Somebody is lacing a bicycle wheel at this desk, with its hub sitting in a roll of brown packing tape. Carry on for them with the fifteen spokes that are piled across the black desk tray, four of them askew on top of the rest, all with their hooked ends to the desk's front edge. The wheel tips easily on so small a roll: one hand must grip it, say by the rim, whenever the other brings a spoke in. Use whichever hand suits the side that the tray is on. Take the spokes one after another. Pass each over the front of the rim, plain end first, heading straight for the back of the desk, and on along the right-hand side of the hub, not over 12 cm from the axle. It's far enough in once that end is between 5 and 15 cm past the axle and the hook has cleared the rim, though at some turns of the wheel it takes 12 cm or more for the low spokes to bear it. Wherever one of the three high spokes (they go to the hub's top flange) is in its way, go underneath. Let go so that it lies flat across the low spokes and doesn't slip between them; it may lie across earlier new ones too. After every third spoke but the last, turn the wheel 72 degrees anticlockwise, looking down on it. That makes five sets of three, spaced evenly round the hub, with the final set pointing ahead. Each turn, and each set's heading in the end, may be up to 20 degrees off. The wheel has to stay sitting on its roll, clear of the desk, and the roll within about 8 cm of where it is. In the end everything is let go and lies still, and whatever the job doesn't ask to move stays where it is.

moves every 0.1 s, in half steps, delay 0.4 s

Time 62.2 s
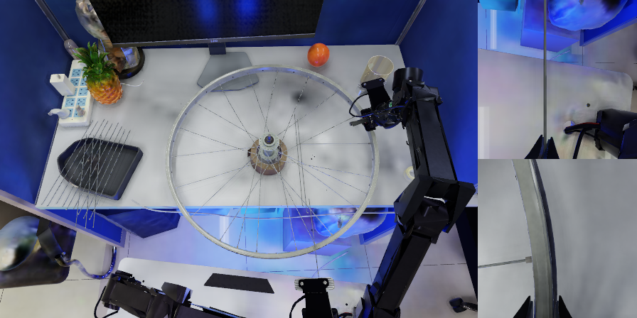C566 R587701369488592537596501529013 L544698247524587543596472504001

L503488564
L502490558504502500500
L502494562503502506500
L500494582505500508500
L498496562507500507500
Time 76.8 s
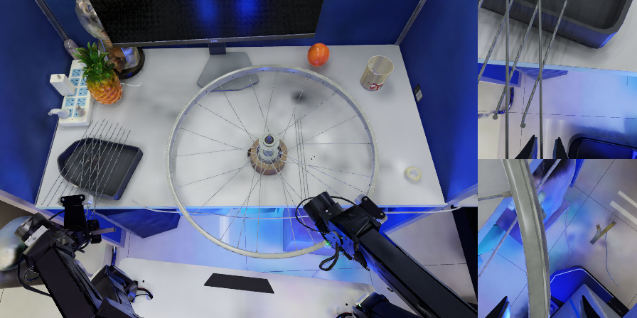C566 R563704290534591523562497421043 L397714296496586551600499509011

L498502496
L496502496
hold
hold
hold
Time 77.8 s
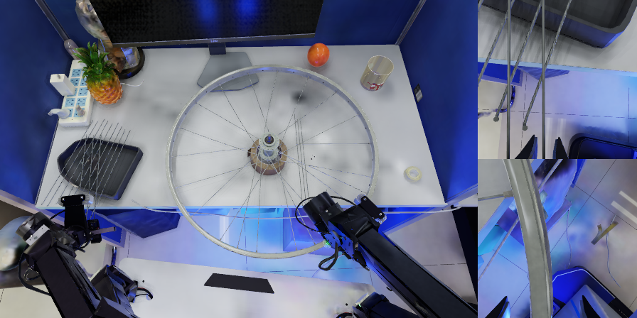C566 R563705290533591524562498421043 L397715296495586550599499510011

R502500498498500500488
R502500498498500500488
L500484500
L500468500
R509498507500496500490 L511448493
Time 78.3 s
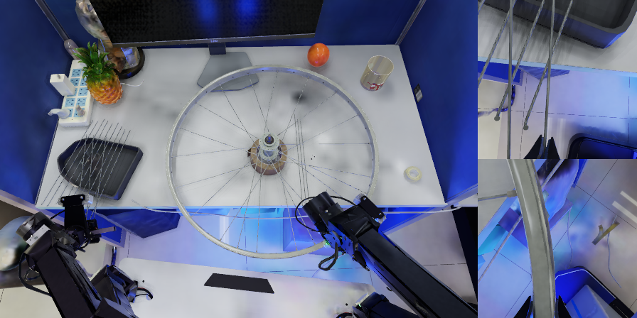C566 R563705290533591524562499422013 L397715296495586550599499511001

R520494514500490500490 L522438482
R529492525500484500490 L520460484
R536492533500480500490 L513488491
R539494544500476502490 L506500497
R542496552502474502490
R540498558502472502490
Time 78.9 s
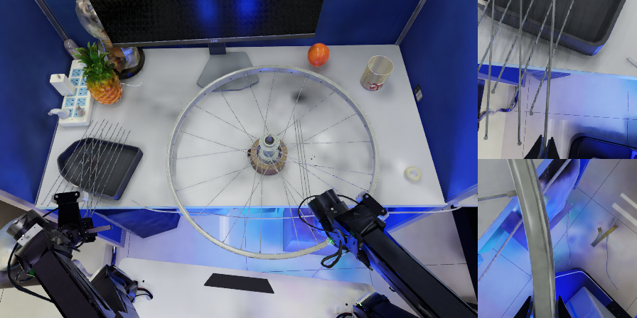C566 R565705292532591525565498424013 L398705295493586551599501512001

R537498565504470502490
R535496569504470502490
R533494571506470503490
R530494573506470503490
R526494578506470503490
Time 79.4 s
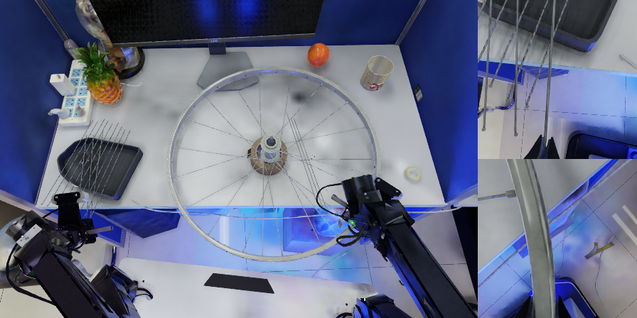C566 R576704301527592528578496438013 L399705294494586550599500512001

R522492580506470503490
R521492582508470503490
R519492583508470503490
R517490585508470503490
R513488587508470503490
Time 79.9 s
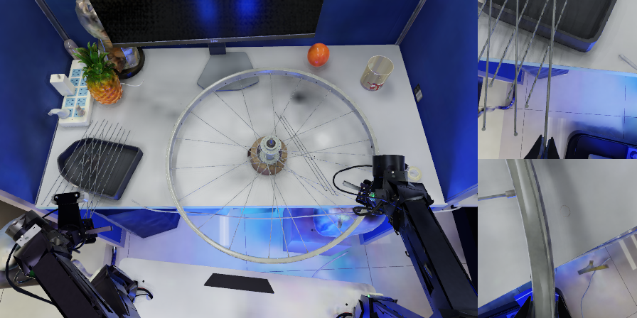C566 R584704314519593532590496458013 L399704294494586550599500512001

R507490586509470505490
R501490584509470505490
R499490585509470507490
R495490585509470507490
R491490585507470507490
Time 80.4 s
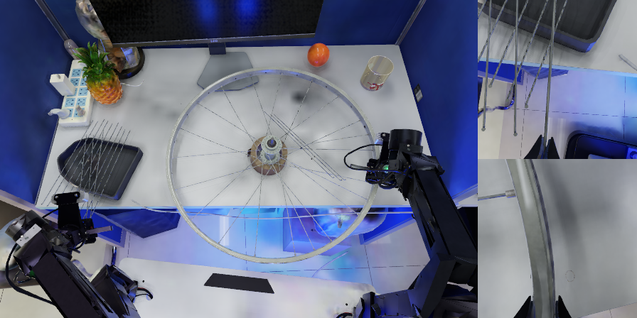C566 R590704331511593534598496480013 L399704294494586550599500512001

R489486584507470507490
R484488582507470507490
R478490579507470509490
R473490573507472509490
R475490553507482509490
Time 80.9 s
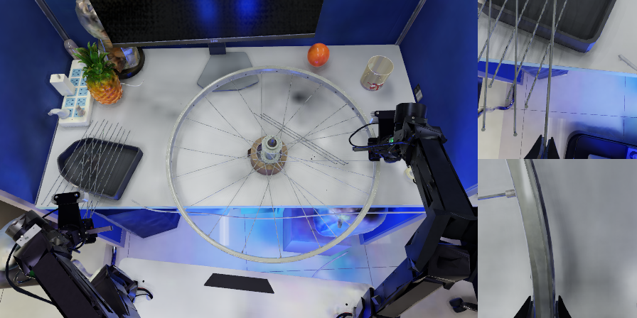C566 R591704348502593536600497503013 L399704294494586551599500512001

R474490543505484510490
R474490543505484510490
R474492541505486510490
R473494533505488512490
R476494525505492512490
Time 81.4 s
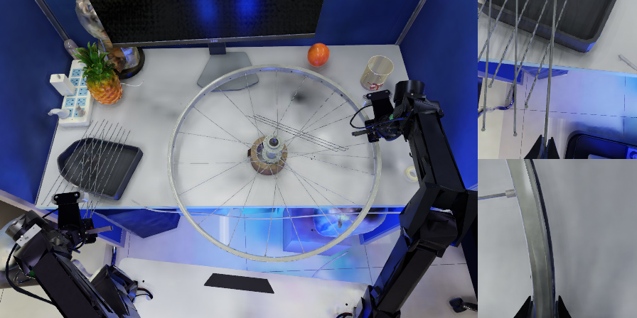C566 R591704362496593535598497521013 L399704294495586551599500512001

R476494523505492510490
R474492523505492510490
R474492525505492510490
R474494525505492510490
R474494525505492512490
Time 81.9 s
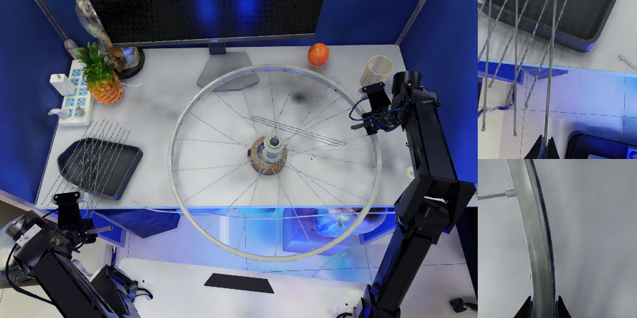C566 R589704368492593535596497529013 L399704294495586551599500512001

R478494518505494512490
R479494514505496510490
R479492512505496510490
R481492512505498510490
R481492510505498510490
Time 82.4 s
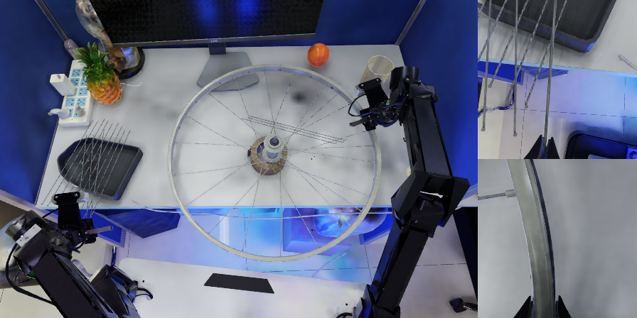C566 R588704371491593534594497533013 L399704294495586551599500512001

R481492510505498510490
R481492510505498510490
R481492510505498510490
R483492508505498510490
R485494508505498510490
R486494505503498508490
R488496501501500506490
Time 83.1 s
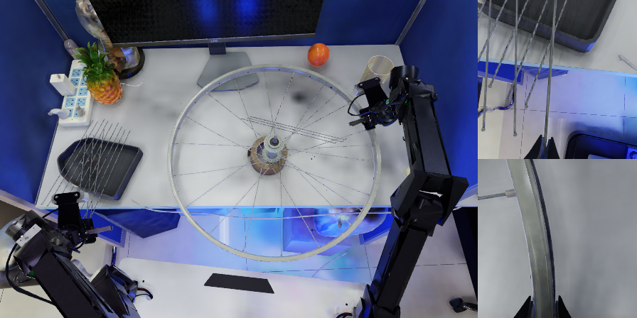C566 R588704372490593534594497534013 L399704294495586551599500512001

R492498499
R492498497
R494498499
R494498499
R496498498
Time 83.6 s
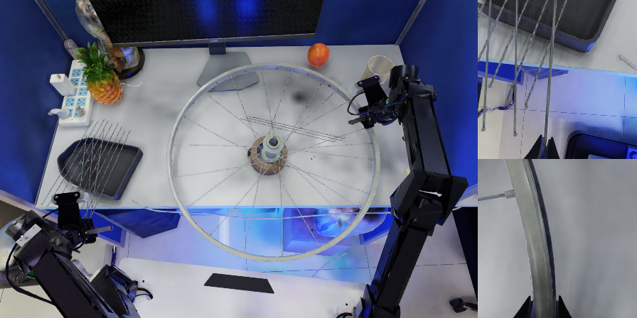C566 R587704373488592536594499535013 L399704294495586551599500512001

hold
hold
hold
L528488503500500498499
L555478506499498494499
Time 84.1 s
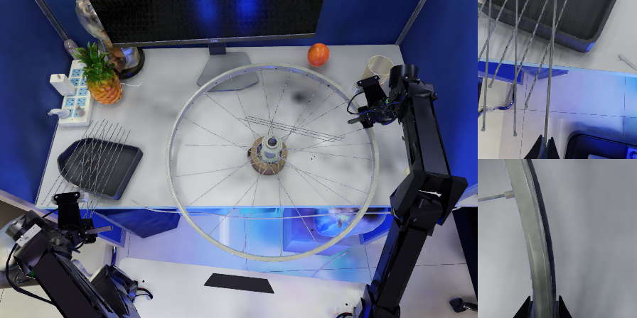C566 R586704373487592536594500534013 L399704294495586551599500512001

L544482501497494494499
L542484498497490492499
L554480498497490492499
L564474499497490490499
L536484496497488494499
L534484495497486494499
L550480495497490494499
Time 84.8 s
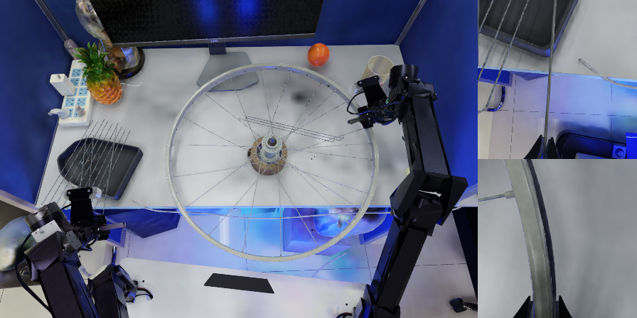C566 R586704373487592536594500534013 L411700295499586551599495509001

L562474496499488492499
L532484497500484496499
L530484495500486496499
L543478491500492496499
L557472490501492494499
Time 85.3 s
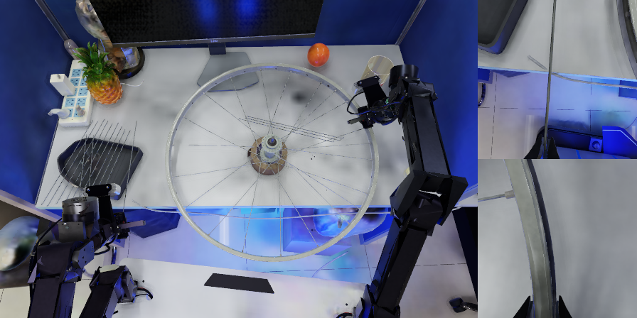C566 R586704373487592536594500534013 L426694295506587550599489508001

L530482497502488496499
L530484495502488496499
L545480487502494496499
L559476484503494494499
L531484493504490496499
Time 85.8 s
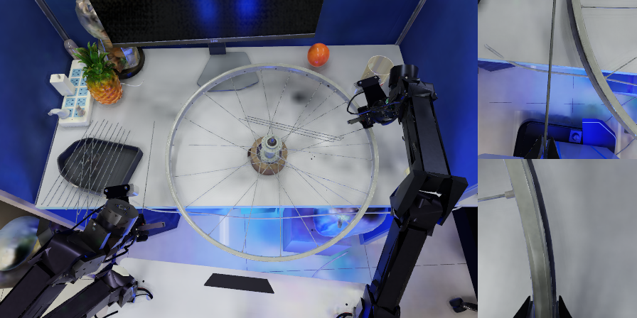C566 R586704373487592536594500534013 L439689292511587548598483509001

L529484489504490496499
L542480482503494494499
L556478476503494492499
L533486489506492495499
L531488485506492495499
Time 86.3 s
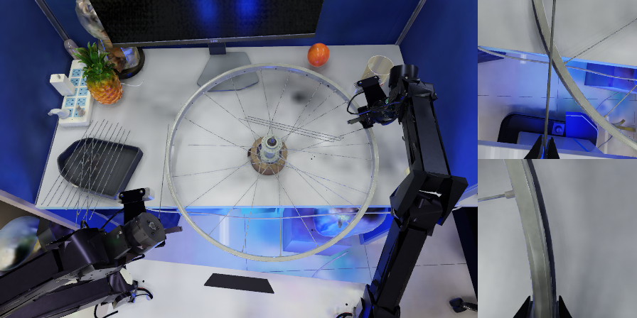C566 R586704373487592536594500534013 L451685288515587547597478510001

L542484476505494493499
L553480468503494492499
L533488485505494493499
L530488481505494493499
L541486472505496491499
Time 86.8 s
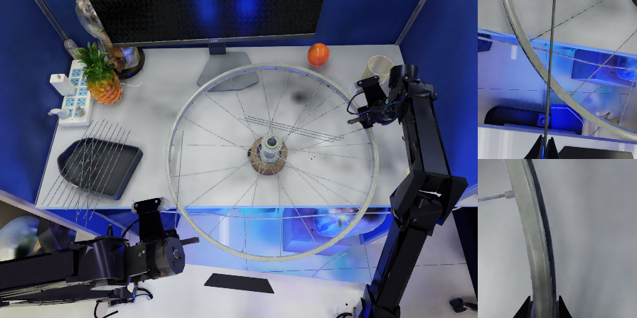C566 R586704373487592536594500534013 L463682281520587545596473510001

L552488462505496491499
L532490481505494493499
L534492478505494491499
L543490469507496489499
L552492458505496489499
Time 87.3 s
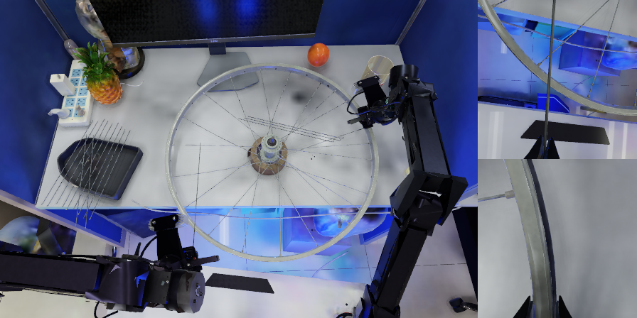C566 R586704373487592536594500534013 L474680271525586544594468510001

L534492478505494491499
L534494476507494491499
L543494465507496489499
L550496457505498487499
L534494476505496489499
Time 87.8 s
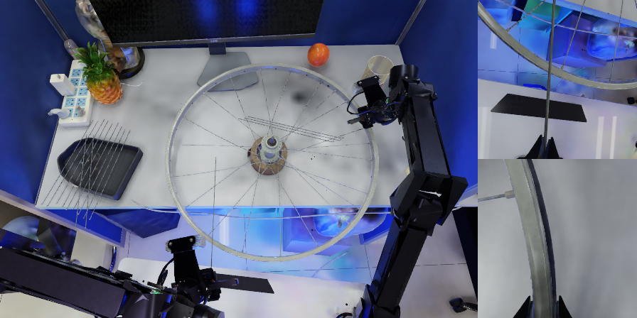C566 R586704373487592536594500534013 L484679261529585543592463511001

L534494474507496489499
L540496464507496489499
L547500453507496487499
L532498475505496489499
L532498475505496489499
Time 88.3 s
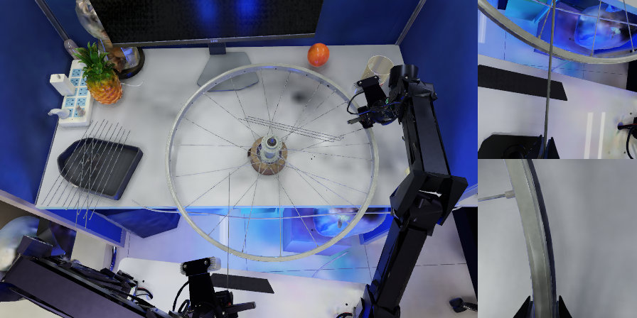C566 R586704373487592536594500534013 L494679251534584543590457512001

L540500462507496489499
L547504449507498489499
L529500473507498489499
L529498473507496489499
L536502462507496489499
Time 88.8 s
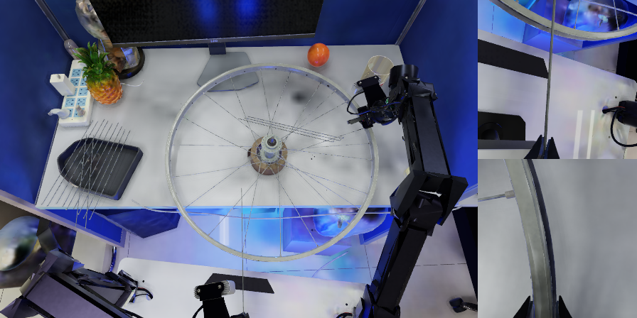C566 R586704373487592536594500534013 L502680240538582543587453513001

L541508450507498489499
L527502471505498489499
L529500471505496487499
L538500462507496487499
L543508447507498487499
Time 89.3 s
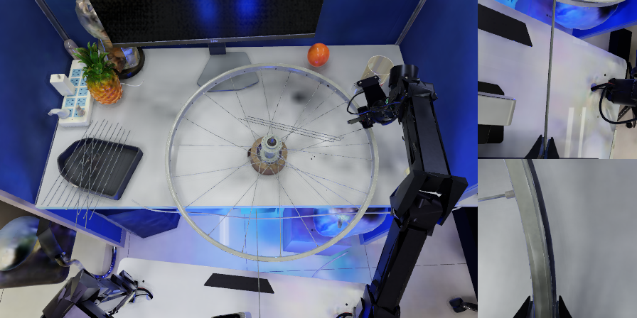C566 R586704373487592536594500534013 L512684226543579543584448512001

L527502471507498491499
L527500471507496489499
L536500462507496487499
L539508450507498489499
L525502471507498491499
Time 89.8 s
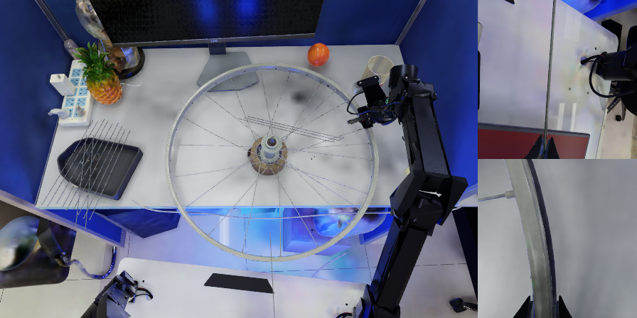C566 R586704373487592536594500534013 L518686215547577543581443513001

L528500475507498491499
L539500468507496491499
L546508457507498491499
L527508507507500507499
L514500561506500521499
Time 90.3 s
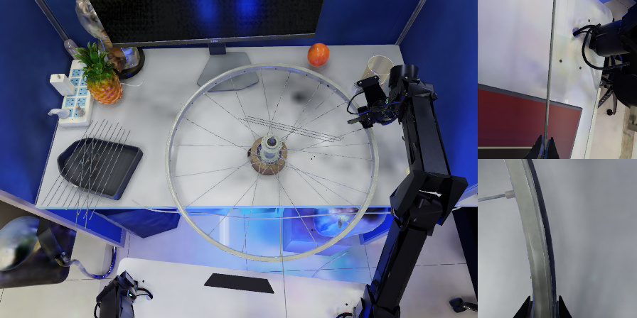C566 R586704373486592536594500534013 L526689204551575543578439514001

L512494575506500523499
L504490578504502522499
L495490573502506522499
L492490581502506524499
L496492559506504516499
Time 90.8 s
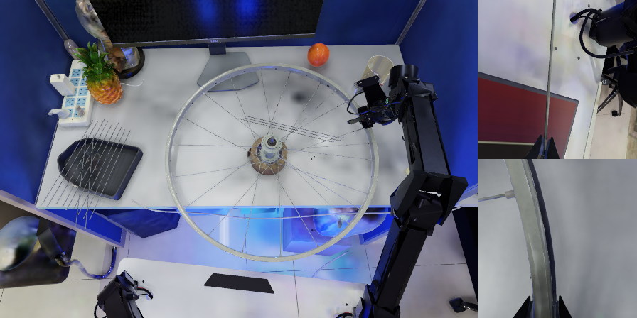C566 R586704373486592536594500534013 L533693203545578544581444515001

L494494557506506516499
L491494565502506520499
L495492587502504522499
L495492565505502514499
L492494555505504514499
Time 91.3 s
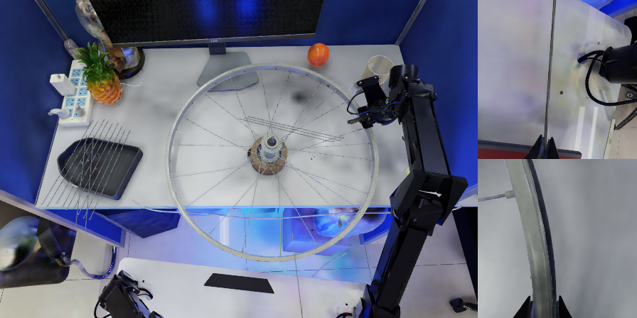C566 R586704373486592536594500534013 L534693218532585542590458515001

L490496563504506518499
L493496585502504522499
L494494563503504514499
L494496555505506512499
L492502563505506514499
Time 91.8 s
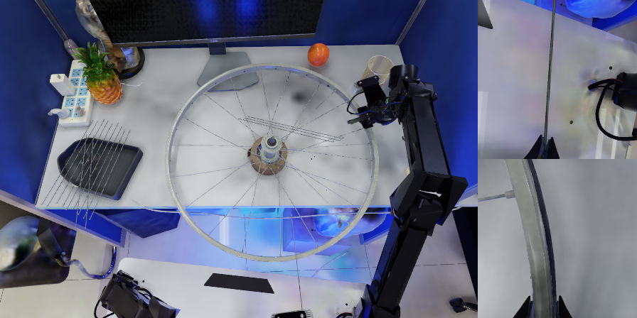C566 R586704373486592536594500534013 L533693231521589540595471513001

L493502585506504516499
L492498561505502512499
L491500553507504511499
L492506561508506515499
L493512585510504517499
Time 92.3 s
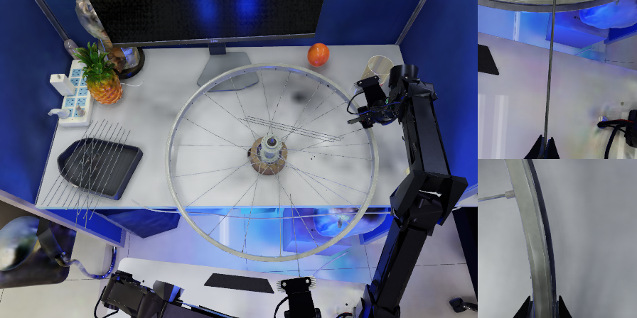C566 R586704373486592536594500534013 L533695246511591539598483512001

L492508561509502513499
L494506555509504511499
L495510565511504513499
L493514587514502515499
L493508565513502511499
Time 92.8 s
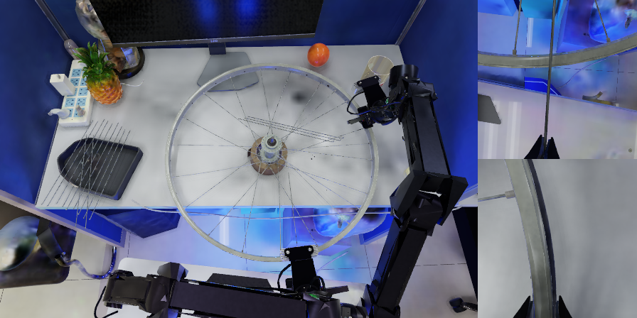C566 R586704373486592536594500534013 L533697261504592540599491511001

L494506557513504509499
L495510565513504507499
L495516585515502509499
L495508565515502507499
L496508559515504505499
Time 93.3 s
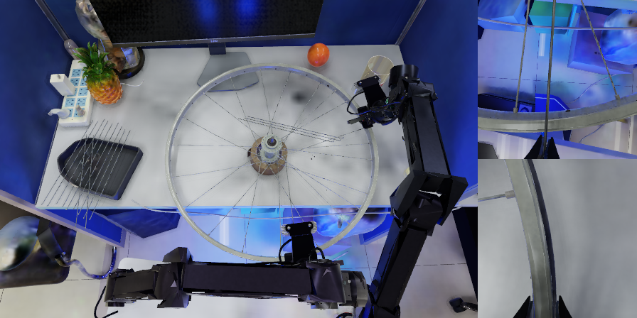C566 R586704373486592536594500534013 L532700273497590543599499510001

L496510559512504503499
L497508569514502503499
L494502563514500503499
L496498543512502503499
L495504531510502503499
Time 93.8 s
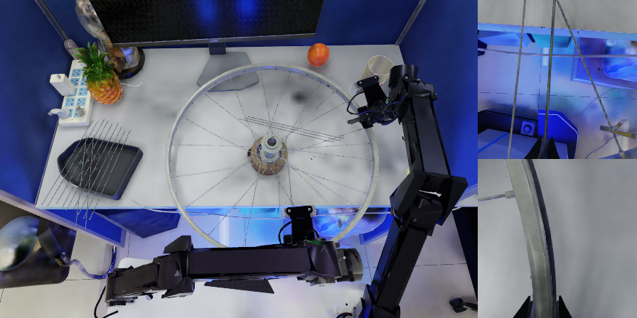C566 R586704373486592536594500534013 L532705286495588547600502509001

L495508529510502503499
L495508529510500503499
L495506529510500503499
L495506525510500503499
L492506523508500503499
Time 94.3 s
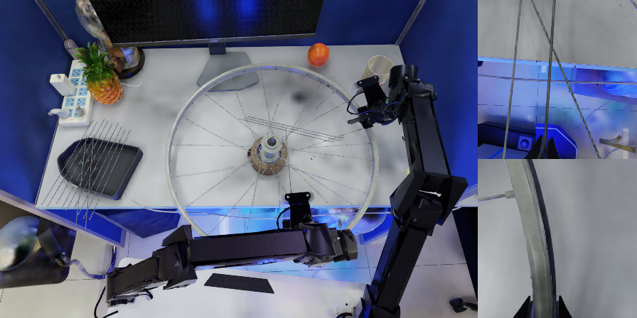C566 R586704373486592536594500534013 L532707295495586550600501508001

L492504523508500503499
L492504523508500503499
L494500517508500503499
L495498513506500503499
L493498511506500503499
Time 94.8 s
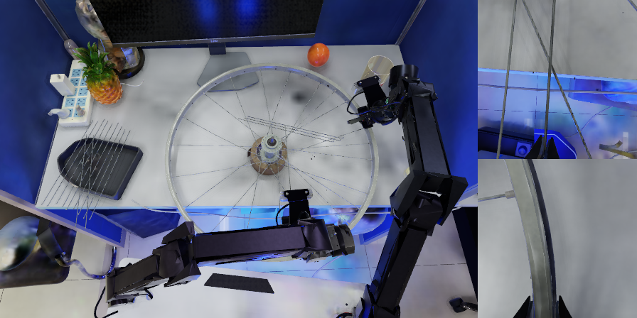C566 R586704373486592536594500534013 L532710298495585552600500509001

L493496511506500503499
L493496509506502503499
L493496509506502503499
L497494508
L499492506
L498494504
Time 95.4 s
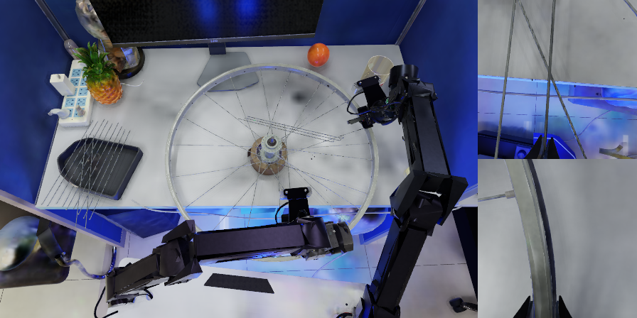C566 R586704373487592536594500534013 L532711300495585553600500509001

L500494502
L500496502
hold
hold
hold
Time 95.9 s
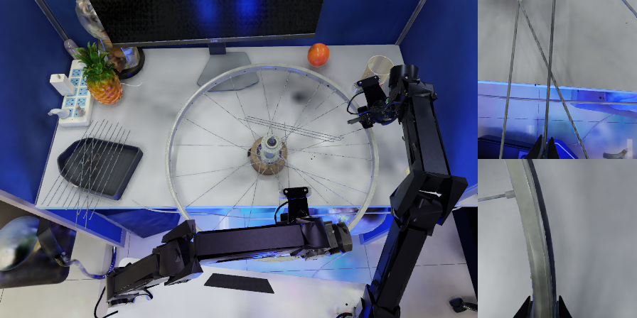C566 R586704373487592536594500534013 L531711301494583555600502508001

hold
hold
L500500500500500500514
L500500500500500500510
L500500500500500500505
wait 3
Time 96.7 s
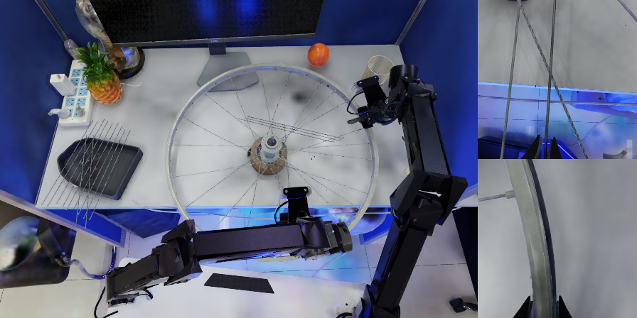C566 R586704373487592536594500534013 L531710301494583555600501508008

L499468492
L501434486500500498500
L476412482500500496500
L452408479498502496500
L432444489498502500500
L425484494496504502500
L425504498496506502500
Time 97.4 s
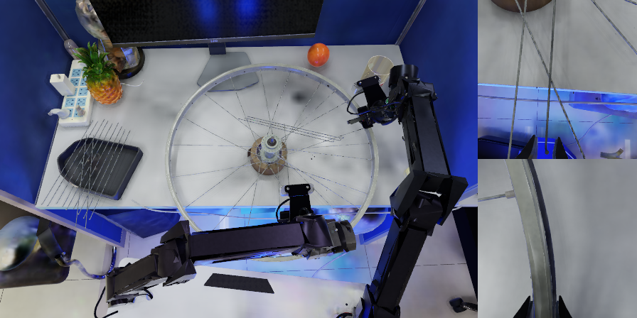C566 R586704373487592536594500534013 L531702300496583556600500508010

L458502498
L460502498498504498500
L443508498496506500500
L428504501496506500500
L458502500
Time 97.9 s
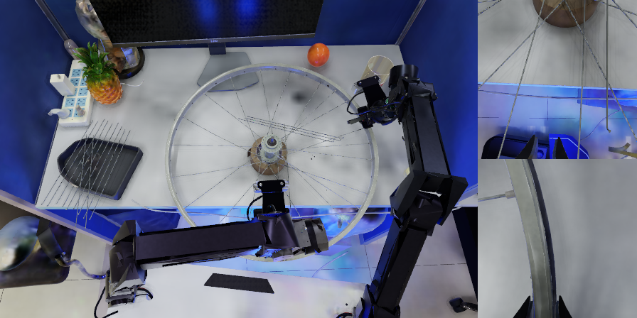C566 R586704373487592536594500534013 L515691299498583555600499505010

L458506498498506500500
L443508498496506502500
L430502499496506500500
L458504498
L458506498496506500500
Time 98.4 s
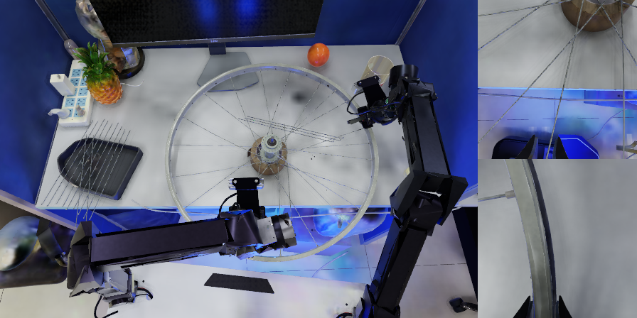C566 R586704373487592536594500534013 L501691299500583555600499502010

L444508500496506502500
L430504499496506502500
L458506498496506500500
L458508498496506500500
L443508498496506500500
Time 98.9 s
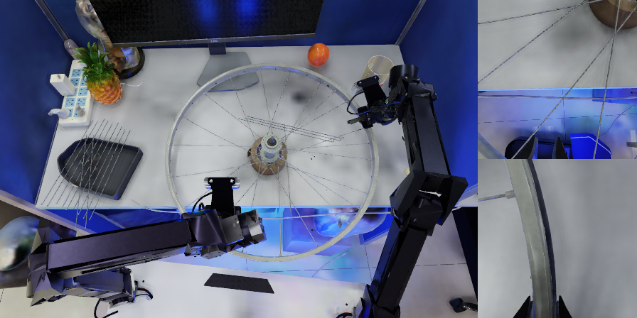C566 R586704373487592536594500534013 L487691299501584555600499499010

L430504499496508502500
L458506498496506502500
L457508496496506502500
L443510498494508503500
L430508499494508503500
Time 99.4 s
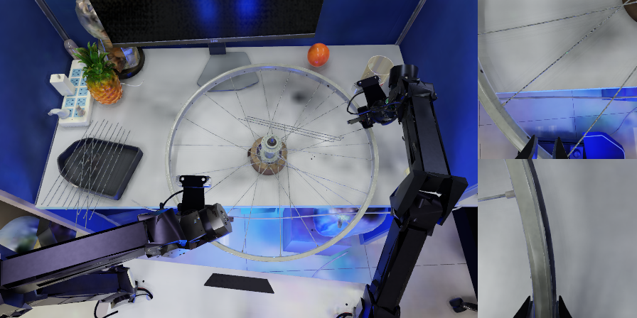C566 R586704373487592536594500534013 L471690300503584554600499496010

L457510496494508503500
L457510494494508503500
L443512498494508503500
L432510499496510502500
L459510496496510502500
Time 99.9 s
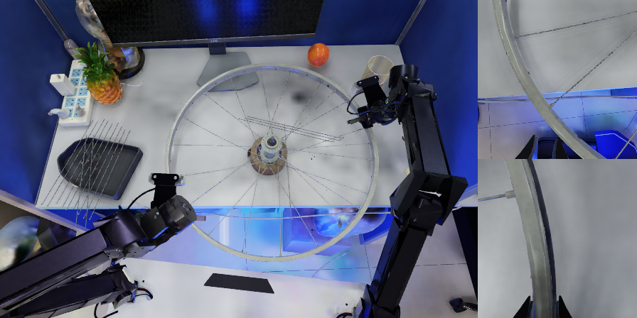C566 R586704373487592536594500534013 L457690301504584554600499493010

L461510496494512503500
L447512497494510501500
L435512497496512500500
L465510496496512500500
L468512497494514501500
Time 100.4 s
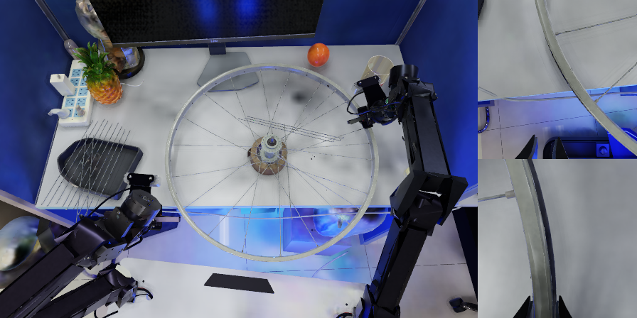C566 R586704373487592536594500534013 L443691301505584553600500490010

L452516499494514499500
L438516500496514498500
L470512499498516496500
L472512501500518496500
L456518501500516496500
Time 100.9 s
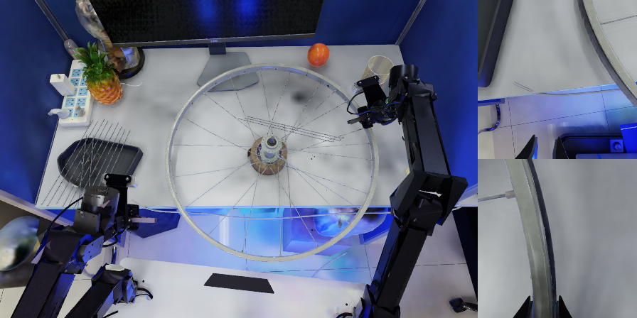C566 R586704373487592536594500534013 L428692301505585552599501489010

L442522502500516496500
L470512505502516496500
L470516505504516496500
L458520506503512494500
L450526505504510496500
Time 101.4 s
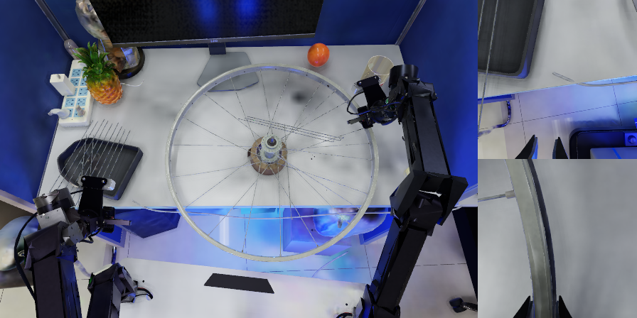C566 R586704373487592536594500534013 L413696300506586550599502486010

L465518508506512497500
L477516508506510497500
L483516508506508495500
L485516508505506493500
L489512509505506493500
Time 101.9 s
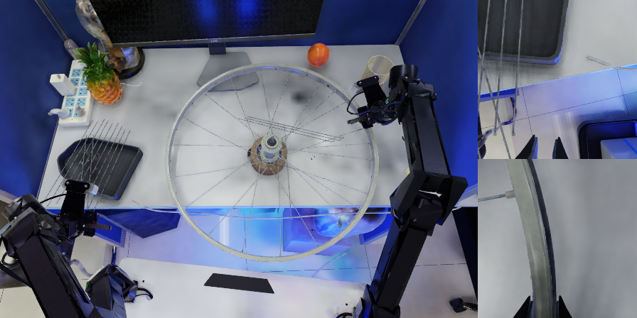C566 R586704373487592536594500534013 L402701298509588547598500481010

L493510509508506495500
L495508509508504495500
L497508508505504493500
L497508508505504493500
L495508509506504495500
